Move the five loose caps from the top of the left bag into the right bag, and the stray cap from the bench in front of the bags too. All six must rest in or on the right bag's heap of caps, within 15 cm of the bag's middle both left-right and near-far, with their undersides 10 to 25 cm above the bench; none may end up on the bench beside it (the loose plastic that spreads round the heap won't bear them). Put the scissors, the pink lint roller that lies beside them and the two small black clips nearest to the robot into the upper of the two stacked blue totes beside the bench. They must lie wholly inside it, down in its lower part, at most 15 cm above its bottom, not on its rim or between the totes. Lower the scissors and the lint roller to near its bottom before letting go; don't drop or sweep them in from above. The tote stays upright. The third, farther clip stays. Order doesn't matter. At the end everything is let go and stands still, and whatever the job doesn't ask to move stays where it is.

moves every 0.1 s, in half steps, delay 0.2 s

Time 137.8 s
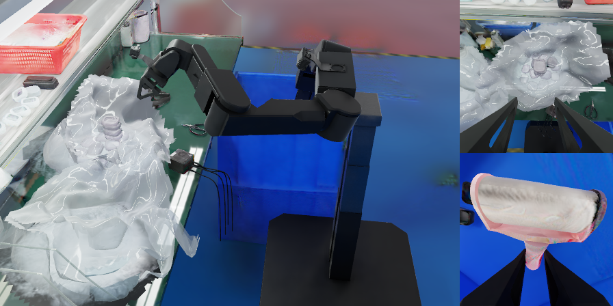C535 R573857787489599507570503571029e578734766 L430688609436577509512499599061e500661543

R526518503503502495524e517518492
R522510495499502496517e517508498
R519508497
R517508498
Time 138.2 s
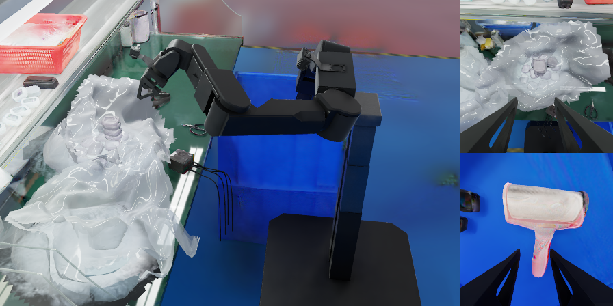C535 R572859790488599509571502571050e578737765 L430688609436577509512499599061e500661543

R520508495
R516508494
R511470490
R503430495
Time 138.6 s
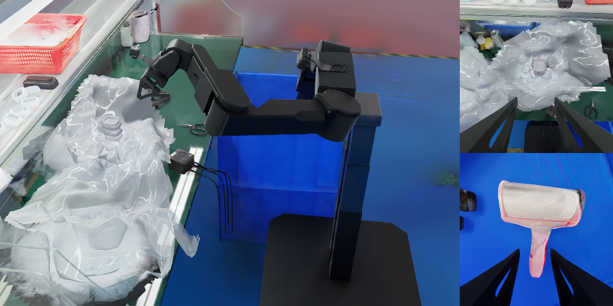C535 R574859791489599510571501571051e579736765 L430688609436577509512499599061e500661543

R495396497
R486390507e535384542
R474418496499498506500e530414526
R478446480494500507500
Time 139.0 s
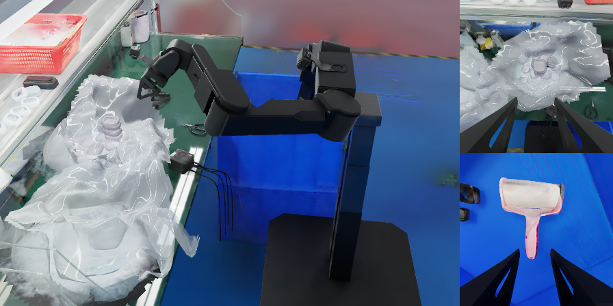C535 R578845793493599512571496570051e583724771 L430688609436577509512499599061e500661543

R499480479
R503492488
R504492501
R503492503
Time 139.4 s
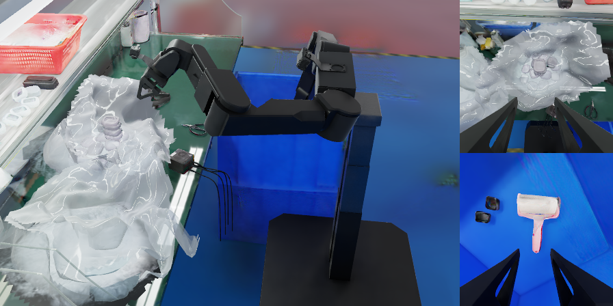C535 R574839790489599509572501570051e586715773 L430688609436577509512499599061e500661543

R503492505
R503494505
R503496503
hold
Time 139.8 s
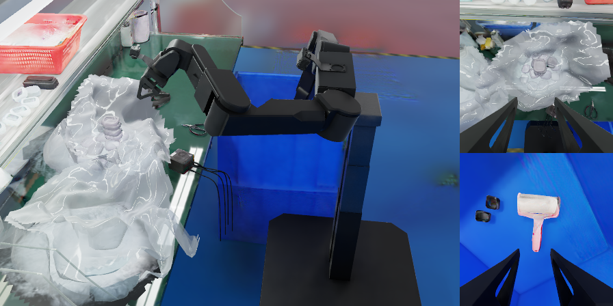C535 R574838790489599509571501570051e586714773 L430688609436577509512499599061e500661543

hold
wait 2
R480486482500498500493
R459472465498496500493
R438462451495494503486
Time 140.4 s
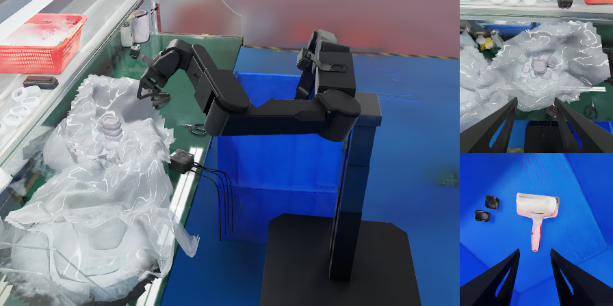C535 R576837790492599511571498570049e586712774 L430688609436577509512499599061e500661543

R411442444495492505488
R409424438495492505492
R407410435494492507500
R411410434495490505500
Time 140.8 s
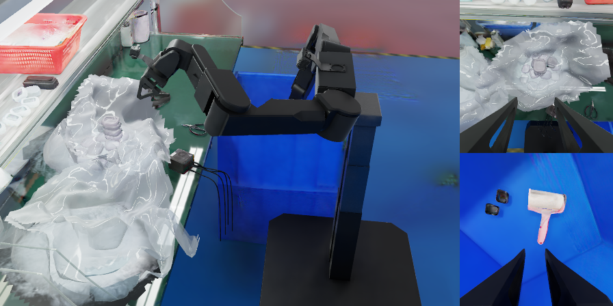C535 R568828781495599509568497573032e587705775 L430688609436577509512499599061e500661543

R411412430493490504500
R409412429492490506500
R410410434494490507500
R415408437495490505500
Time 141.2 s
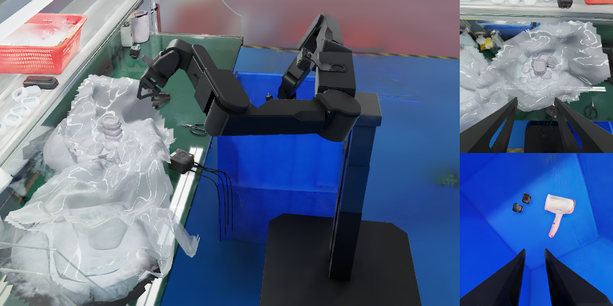C535 R557813771498600506564497577032e589696775 L430688609436577509512499599061e500661543

R415408437494490507500
R413408437496490507500
R416408440497490505500
R414408433494488507500
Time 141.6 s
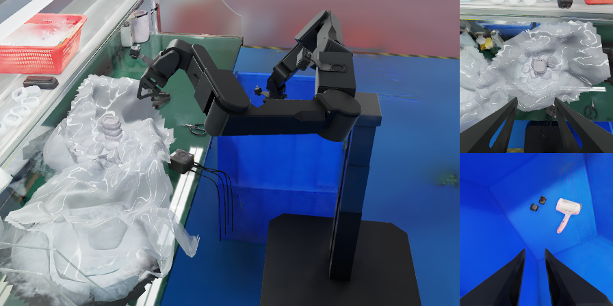C535 R545797761500600504560497580032e591692775 L430688609436577509512499599061e500661543

R411412428492488508500
R413412426492488506500
R414412433494488507500
R415412429494488507500
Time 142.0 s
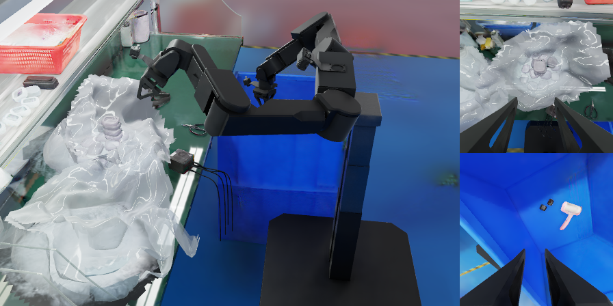C535 R533780751502600503556496583032e589693775 L430688609436577509512499599061e500661543

R413418428495488505500
R412426424493486504500
R421450430495488503500
R430462443498492501500
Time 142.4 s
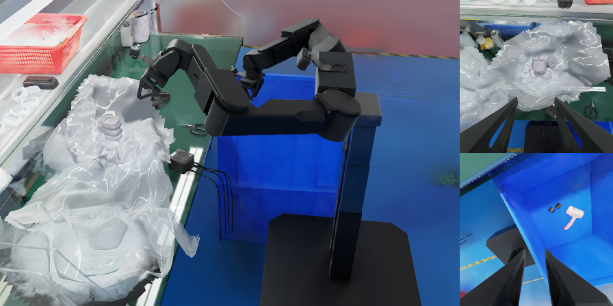C535 R519763739502600500551499586032e578698775 L430688609436577509512499599061e500661543

R435470448498492500500
R452478471e442472485
R450484469500496502500e441468481
R449484464
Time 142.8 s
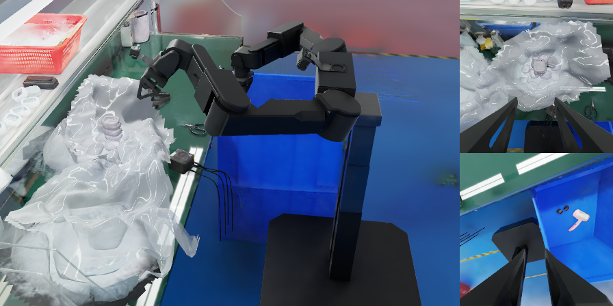C535 R506757727501600498543501590032e560699771 L430688609436577509512499599061e500661543

R426484448500494502500
R446486460500492502500
R450492469e445476474
R445496465500498500500e438474468
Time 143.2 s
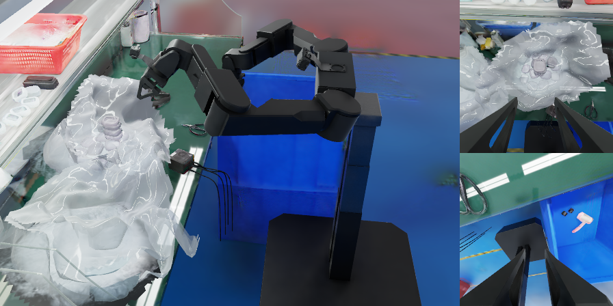C535 R499756719505600497540501591032e548696766 L430688609436577509512499599061e500661543

R431496447500492498500
R445494463
R452498469500498502500
R444498467500500502500e448476462
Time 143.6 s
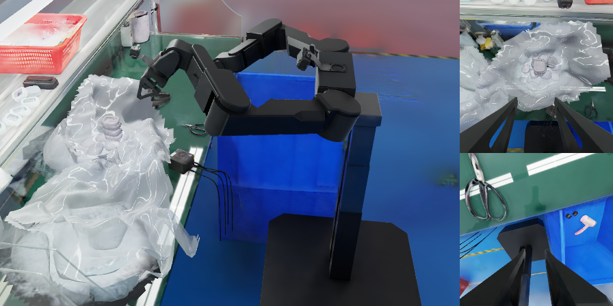C535 R492757712506600497539500592032e539694761 L430688609436577509512499599061e500661543

R429502447498496500500e429474445
R448492460502494500500
R451494475
R454494476500500502500
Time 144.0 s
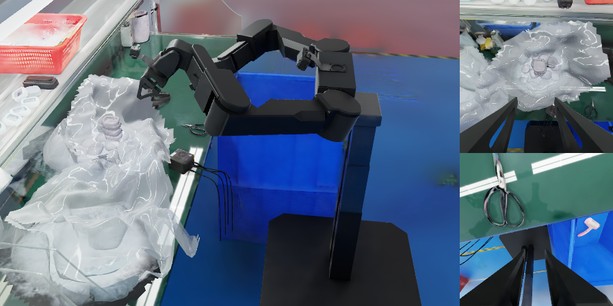C535 R484759705508600496536500593032e530692754 L430688609436577509512499599061e500661543

R451496467e459478459
R457496464500496500500e461474459
R464488479
R464488487
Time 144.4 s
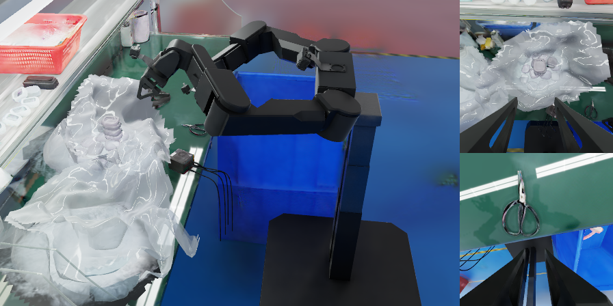C535 R477761700508600496535501594032e523692749 L430688609436577509512499599061e500661543

R476490488
R478490488501498502500
R479492486e486478482
R477490486e485478480
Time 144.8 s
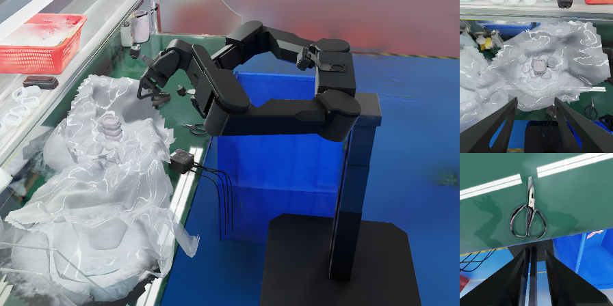C535 R474761698509600496535501594032e520691745 L430688609436577509512499599061e500661543

R477484484500498502500
R475486485
R480488491
R484488492
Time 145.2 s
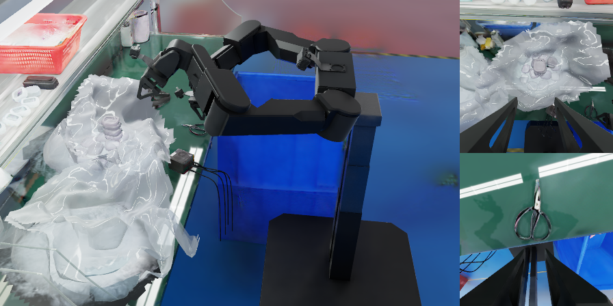C535 R472762696509599496534501594032e518689743 L430688609436577509512499599061e500661543

R487488495
R489488495
R489488495
R489488495
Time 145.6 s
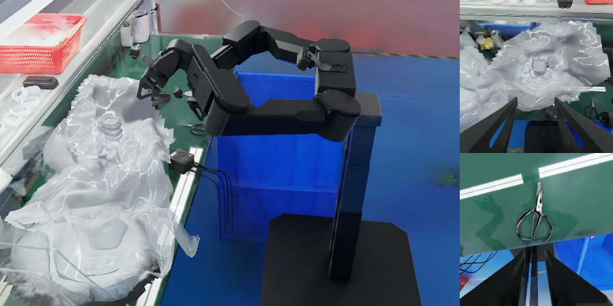C535 R471762695509599496534501594032e517689742 L430688609436577509512499599061e500661543

R491488496
R493492496
R496496499
hold
hold
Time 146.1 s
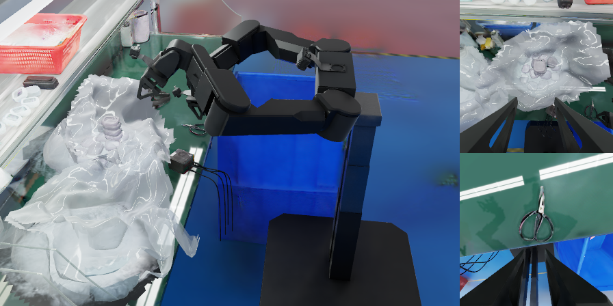C535 R470760695508600496534501594032e517688741 L430688609436577509512499599061e500661543

hold
R498514501500508500500
R495528503500516500500
R496542501499520498500
R502552499497520495500
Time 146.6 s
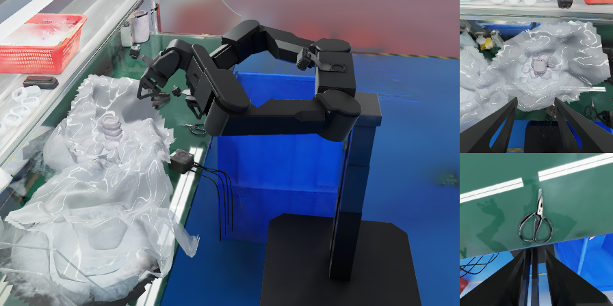C535 R468760696505600498538500592032e516690741 L430688609436577509512499599061e500661543

R507570496497512495500
R510580494495504495500
R514564495496502493500
R511554497498502493500
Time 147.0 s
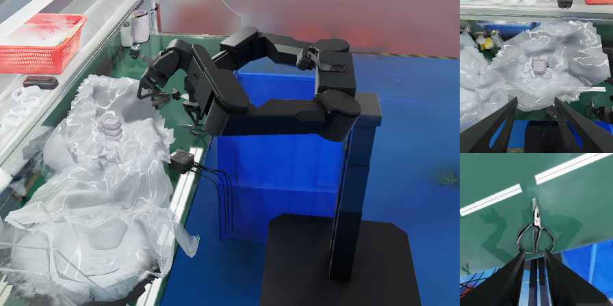C535 R466769697505600497546500589032e516696740 L430688609436577509512499599061e500661543

R503546497
R510540494497502497473
R516530496497502495473
R518528494498498493486
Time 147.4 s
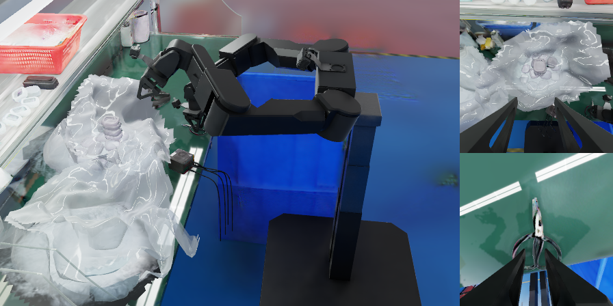C535 R466776696505600496547501588026e515701739 L430688609436577509512499599061e500661543

R518528492498498493494
R517528492497498495495
R517526490497498495495
R526492496498498493490
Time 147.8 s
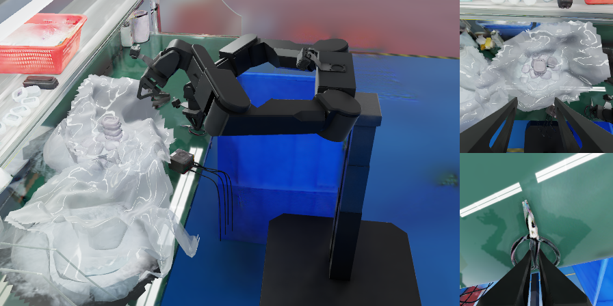C535 R466776697505600496547501588011e515702740 L430688609436577509512499599061e500661543

R532456502498498493490
R548434522
R553422542501498504490
R553448542
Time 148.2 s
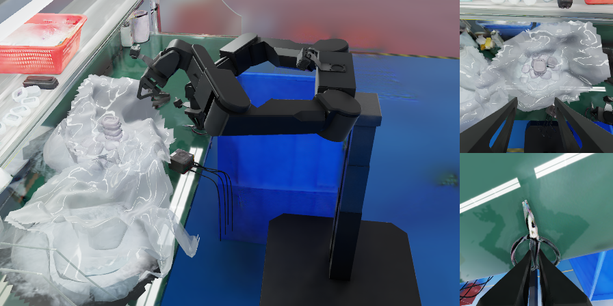C535 R470770697508600497546499589011e517699742 L430688609436577509512499599061e500661543

R544470522
R528488505
R515494500
R509498504
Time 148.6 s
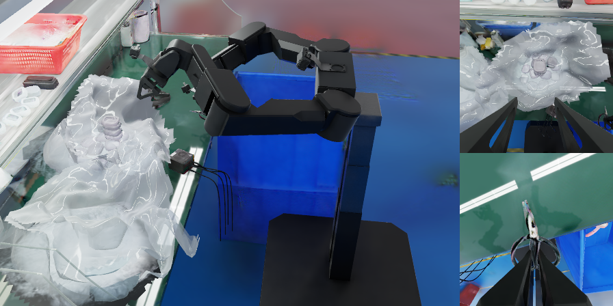C535 R477762702506600497545500589011e523693749 L430688609436577509512499599061e500661543

R509500506
R509500506
R509500506
R505498503
hold
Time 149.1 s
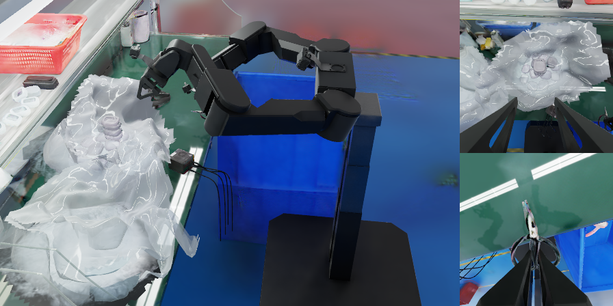C535 R477762703506600497546500589011e524692749 L430688609436577509512499599061e500661543

hold
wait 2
R524504519
R549506535500498502490
R566510548
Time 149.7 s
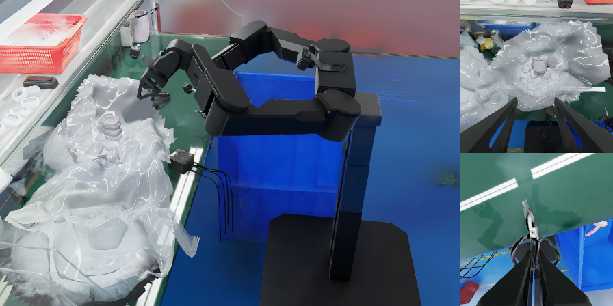C535 R479762703506600496545500589011e526692752 L430688609436577509512499599061e500661543

R547512526
R547516518
R556518523
R572520541499496496490
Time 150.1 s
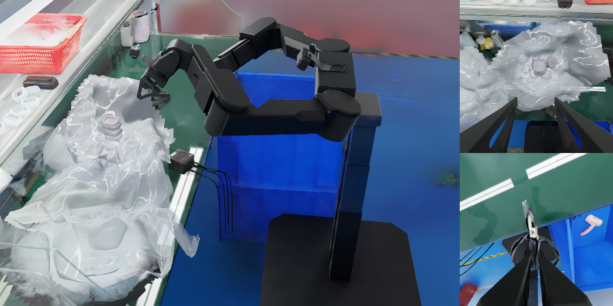C535 R487762712505600497546500589011e535691758 L430688609436577509512499599061e500661543

R550518531
R547516524
R554518524
R572520541500498498490
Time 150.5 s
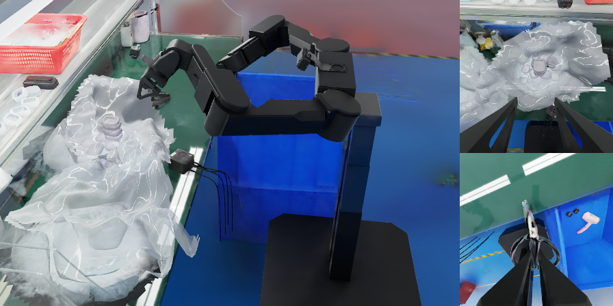C535 R497762717505600496544501590011e546691765 L430688609436577509512499599061e500661543

R551520534
R549518527
R553518528
R574520543
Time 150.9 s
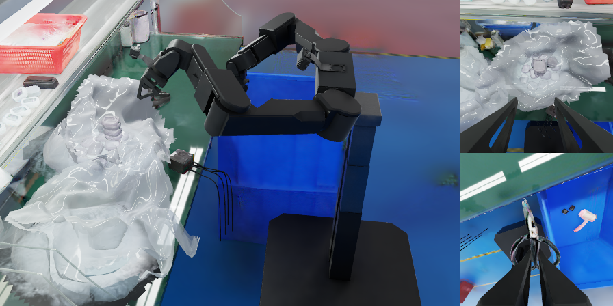C535 R506764724504600496544502590011e557690770 L430688609436577509512499599061e500661543

R551518534
R547516524502498499490
R551516527502494500490
R576518542
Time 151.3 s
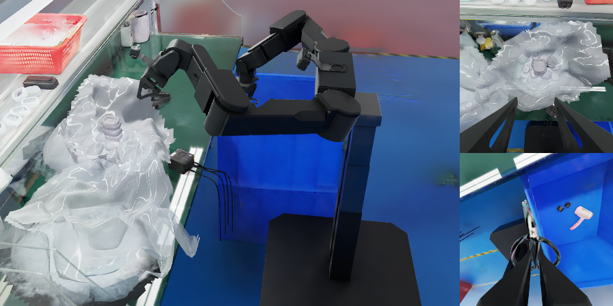C535 R515765731504600496544501590011e567689773 L430688609436577509512499599061e500661543

R555516535
R549516525
R551516527500494498490
R574518543
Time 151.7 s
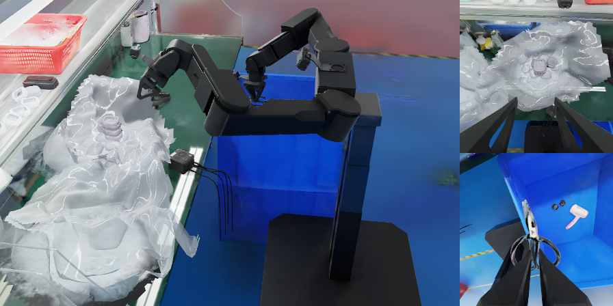C535 R524766737503600497544501590011e580688774 L430688609436577509512499599061e500661543

R556516533
R549518527
R552520530500494498490
R575522548
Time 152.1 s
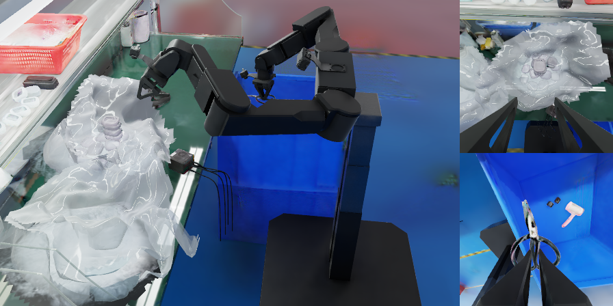C535 R533767743503600497543502590011e592686774 L430688609436577509512499599061e500661543

R557518535
R544526530
R545536532502494499490
R568544548
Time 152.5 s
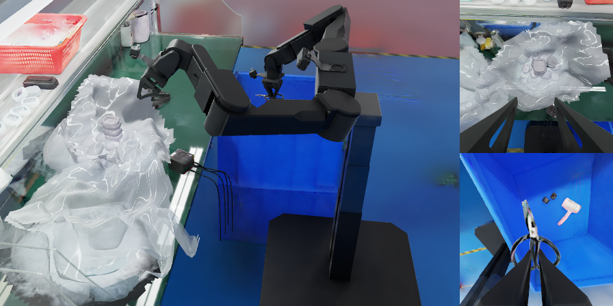C535 R543770748502600496539503592011e605684773 L430688609436577509512499599061e500661543

R554530539501506494490
R541538533503504495490
R538552530
R557568535502500492490
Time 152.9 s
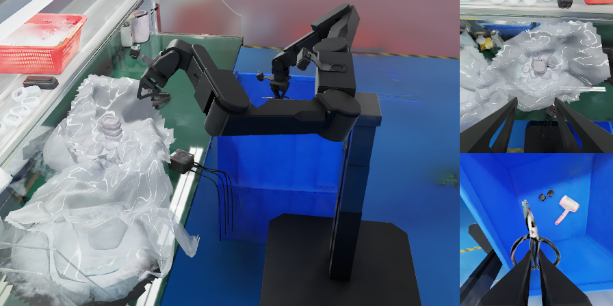C535 R550775754500600497539503592011e610683771 L430688609436577509512499599061e500661543

R544546530502502492490
R536548528504502493490
R529562524
R542580523502500492490
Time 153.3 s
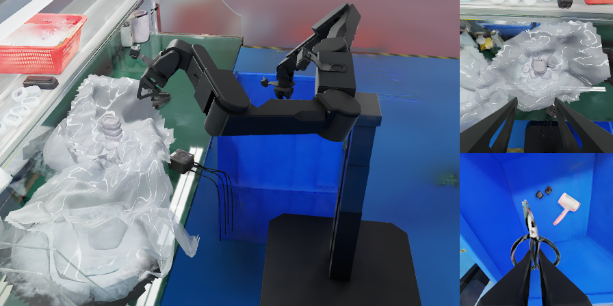C535 R556784758500600497539503592011e608683772 L430688609436577509512499599061e500661543

R529556516500498492490
R520554511500498492490
R516568510
R521586507501498494490
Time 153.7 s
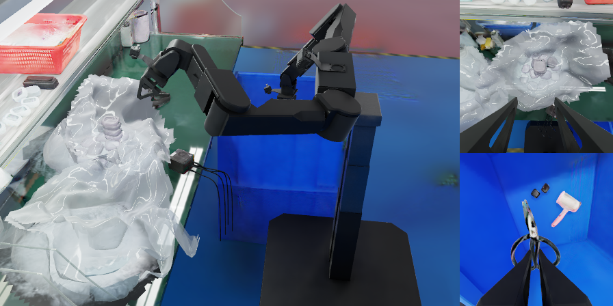C535 R560794761501600498539502592011e603685773 L430688609436577509512499599061e500661543

R521558507500498492490
R522556512502498492490
R516570510
R523588506500496492490
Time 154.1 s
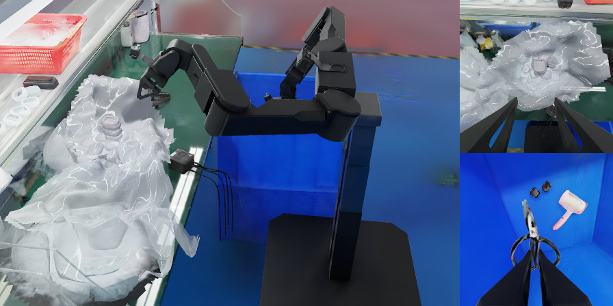C535 R560806762500600497539502592011e592690775 L430688609436577509512499599061e500661543

R519558505500496492490e461542500
R519556515504498493490e478546498
R516566517
R513584516
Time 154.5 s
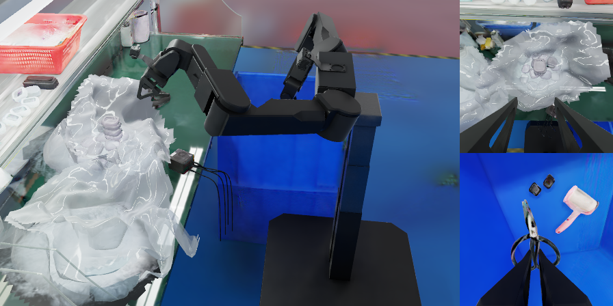C535 R562818761502600496539503592011e582697775 L430688609436577509512499599061e500661543

R508560500
R517558504501496494490
R522568512
R528588511503498495490
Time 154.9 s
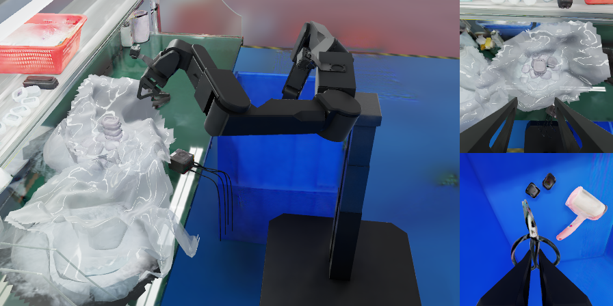C535 R561829763500600497538503592011e576707774 L430688609436577509512499599061e500661543

R520562501e483558487
R521558505e491554485
R517568513
R515586512
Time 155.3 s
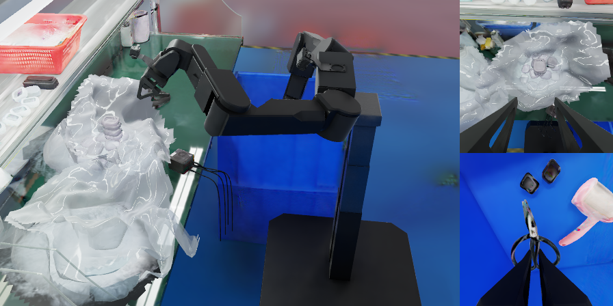C535 R564840763502600497539503592011e571717771 L430688609436577509512499599061e500661543

R509562498
R514558503
R517566513
R525586515503498495490
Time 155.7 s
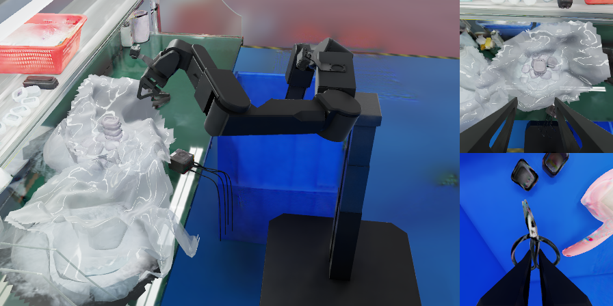C535 R564852764501600496538503592011e568729766 L430688609436577509512499599061e500661543

R519562499
R513544505
R514536512
R521532514505500497519e514532485
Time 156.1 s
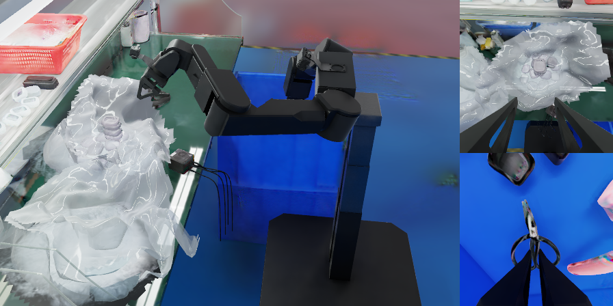C535 R565863764502600496537503593011e566738762 L430688609436577509512499599061e500661543

R518522494500500498519e515522491
R512510493500500500517
R515508491
R515508489
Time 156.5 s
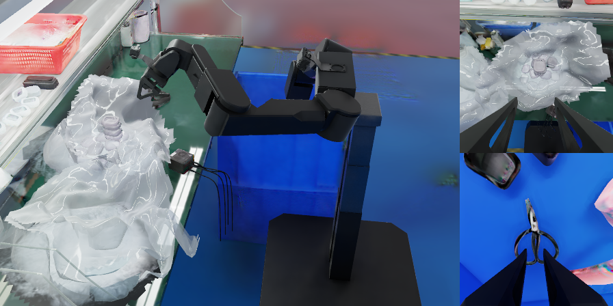C535 R565866768502600499538501592028e567741760 L430688609436577509512499599061e500661543

R517508492
R512508493
R506460491
R500414492
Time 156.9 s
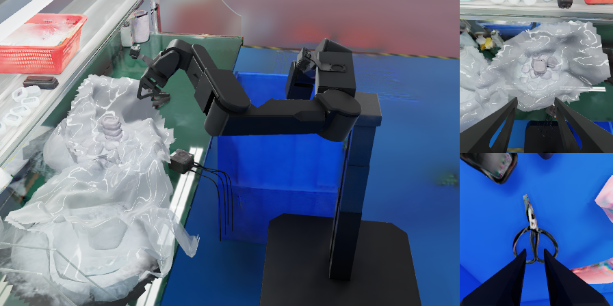C535 R567867767502600499538500592029e568740761 L430688609436577509512499599061e500661543

R493376496498498510500
R480372505502500517500
R492378492502500515500
R491380479502498517500
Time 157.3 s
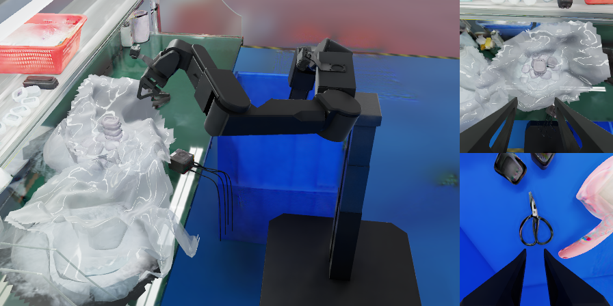C535 R568852768500600501538499592029e572727768 L430688609436577509512499599061e500661543

R485380480501498521540
R488378489503500521540
R491378494503500519527
R485376492503500521507
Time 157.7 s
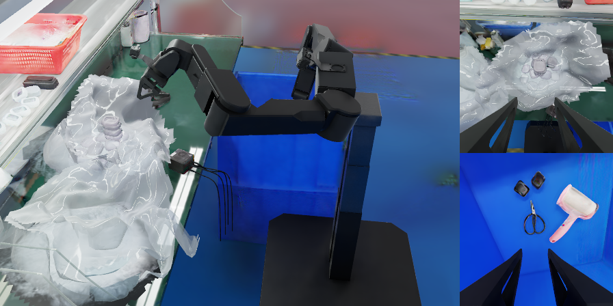C535 R569830767490599505538499593052e582706774 L430688609436577509512499599061e500661543

R482406491504500517500
R485436492503500511500
R484470492500498508500
R483484494499498506500
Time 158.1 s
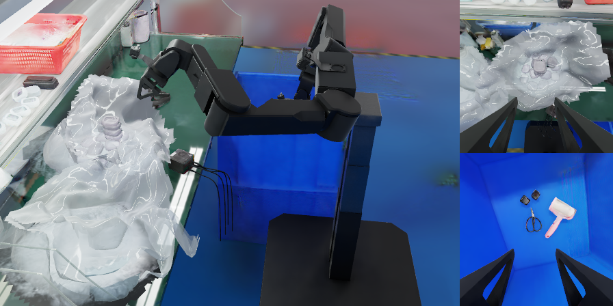C535 R570810768481598509539499592068e593689775 L430688609436577509512499599061e500661543

R490490508
R489490510
R489490510
R489490510
